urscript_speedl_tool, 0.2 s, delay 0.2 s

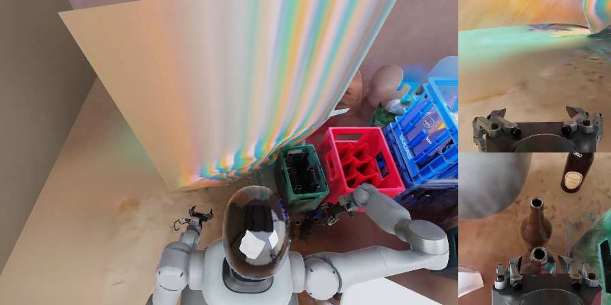R 459 1315 413, -47 88 -8, -17 0 99, 60. L -144 1487 536, 14 60 79, 98 2 -19, 97. Camera 1592, 0 85 53, 100 0 0

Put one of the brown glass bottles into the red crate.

speedl(in_tool([-0.003, -0.004, 0.004, 0.00, -0.02, 0.02]), a=5) # right
rq_move(207) # right
speedl(in_tool([0.000, 0.000, 0.000, 0.00, 0.00, 0.00]), a=5) # left
rq_move(0) # left
